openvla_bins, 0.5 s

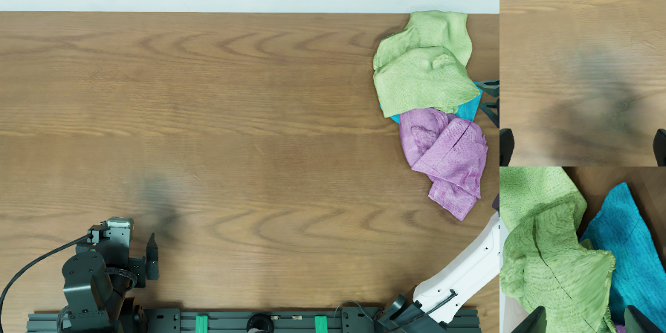R 521 -158 942, -36 -38 85, 37 78 50, 49. L -229 134 794, 0 -53 85, 100 7 5, 90. Camera 908, 2 -33 -94

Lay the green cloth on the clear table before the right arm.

125 127 141 128 128 128 134 128 128 128 128 128 128 255
